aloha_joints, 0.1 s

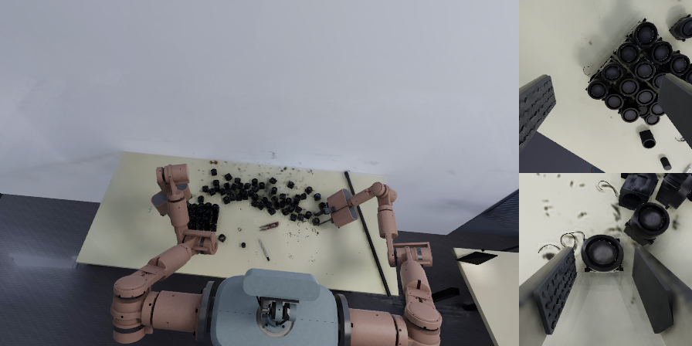R joints -47 73 74 -48 60 98 -103, 496 -215 30, -15 59 -79, 97 25 1, 44. L joints -129 -106 84 -103 26 138 -29, 435 422 143, 3 2 -100, 68 -73 1, 82. Camera -89 40 1396, 51 3 -86, 9 -100 1
[-2.254, -1.854, 1.474, -1.799, 0.453, 2.402, -0.508, 1.00, -0.817, 1.277, 1.300, -0.843, 1.040, 1.709, -1.791, 0.54]

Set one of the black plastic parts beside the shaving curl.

[-2.254, -1.854, 1.474, -1.799, 0.453, 2.402, -0.508, 1.00, -0.819, 1.289, 1.295, -0.823, 1.032, 1.695, -1.805, 0.21]
